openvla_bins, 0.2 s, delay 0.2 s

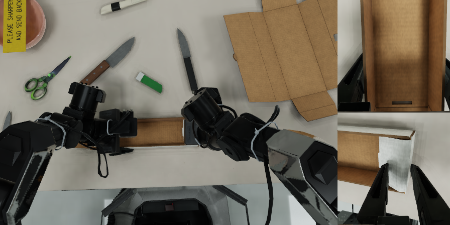R 67 49 872, -26 2 97, 97 1 26, 23. L -102 56 902, 58 14 80, 2 98 -19, 71. Camera 909, 0 -19 -98

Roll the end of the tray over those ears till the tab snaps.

129 129 132 128 148 124 41 128 128 128 128 128 128 158
